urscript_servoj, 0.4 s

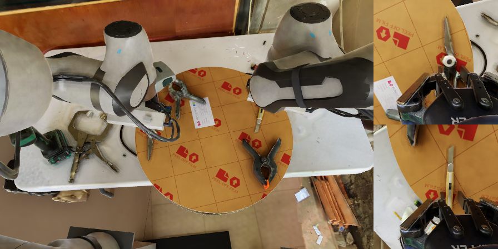R joints -2 9 19 -137 -6 147 36, 479 -156 101, 1 0 -100, 24 97 0, 34. L joints -6 -2 -10 -150 -3 141 -11, 381 187 100, -13 1 -99, 6 100 0, 44. Camera 93 21 763, 41 8 -91, 9 -100 -5
servoj([-0.0321, 0.1504, 0.3302, -2.3983, -0.1104, 2.5572, 0.6227]) # right
rq_move(157) # right
servoj([-0.1119, -0.0388, -0.1759, -2.6118, -0.0594, 2.4529, -0.1850]) # left
rq_move(127) # left

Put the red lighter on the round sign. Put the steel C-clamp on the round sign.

servoj([-0.0439, 0.1279, 0.3354, -2.3036, -0.0766, 2.4308, 0.3572]) # right
servoj([-0.1001, -0.1425, -0.1602, -2.6180, -0.0790, 2.3661, -0.2351]) # left
rq_move(129) # left
